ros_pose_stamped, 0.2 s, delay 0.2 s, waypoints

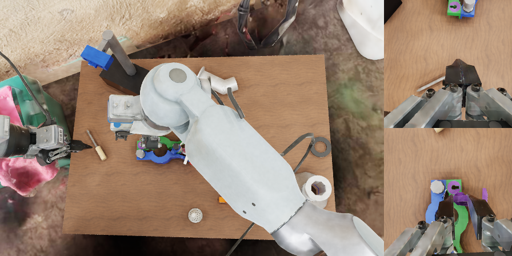R 337 5 169, -1 36 -93, 100 6 1, 17. L 313 132 177, 9 -59 -80, -99 -14 -1, 0. Camera 147 -199 967, 26 11 -96, 3 -99 -11
right_pose: {position: {x: 0.3369, y: 0.0048, z: 0.1689}, orientation: {x: -0.672, y: -0.717, z: -0.131, w: 0.129}}
right_gripper: {position: 0.0173}
left_pose: {position: {x: 0.3132, y: 0.1321, z: 0.1765}, orientation: {x: 0.716, y: -0.624, z: 0.241, w: 0.200}}
left_gripper: {position: 0.0000}

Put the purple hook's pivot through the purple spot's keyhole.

right_pose: {position: {x: 0.3310, y: 0.0201, z: 0.1613}, orientation: {x: -0.682, y: -0.703, z: -0.136, w: 0.149}}
right_gripper: {position: 0.0013}
left_pose: {position: {x: 0.3147, y: 0.1315, z: 0.1769}, orientation: {x: 0.716, y: -0.623, z: 0.243, w: 0.200}}
